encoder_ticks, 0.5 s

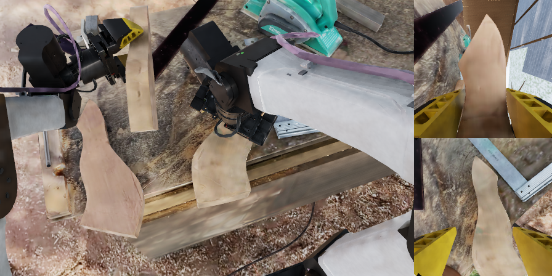R joints 17 88 59 -44 18 63, 320 -181 94, 36 -20 -91, -72 -68 -13, 94. L joints -15 136 84 52 61 -90, 509 -48 146, 26 -97 0, 0 0 100, 62. Camera 29 -23 595, 45 -17 -87, -32 -95 1
2247,3050,2715,1549,2248,2761,94,1882,3592,3002,2638,2738,1023,62

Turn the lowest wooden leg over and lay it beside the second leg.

2266,3089,2695,1553,2319,2753,94,1886,3595,3005,2636,2743,1020,21
